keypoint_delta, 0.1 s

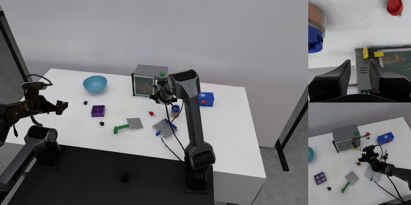R 48 794 952, 1 70 71, -99 -9 10, 27. L -408 594 693, 23 52 82, -96 1 27, 99. Camera 888, 0 65 76, 100 0 0

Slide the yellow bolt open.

R486518520508487509517491510
